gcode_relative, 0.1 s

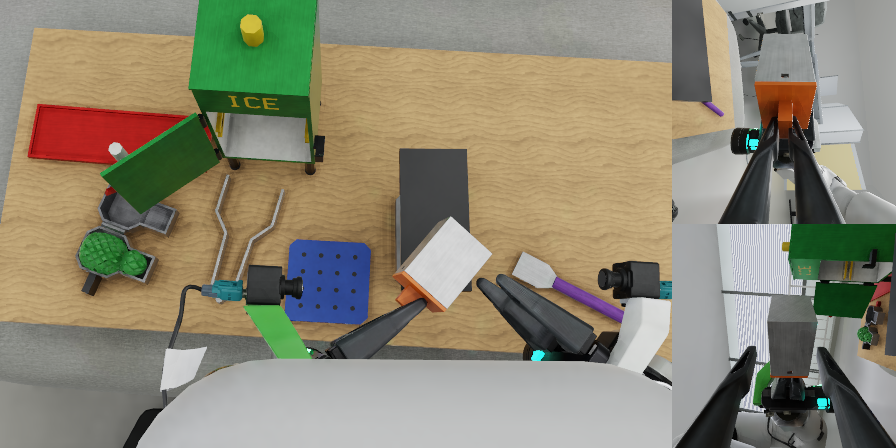R 224 -108 227, 60 78 18, 11 14 -98, 41. L 206 -29 236, 57 -82 -6, -10 -14 98, 8. Camera 131 24 811, 24 0 -97, 1 -100 0

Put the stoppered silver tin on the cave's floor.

T1 G91 G1 X-0.7 Y-0.5 Z-0.7 A0.0 B0.0 C0.0 S41.2
T2 G91 G1 X0.0 Y0.0 Z0.0 A0.0 B0.0 C0.0 S0.0
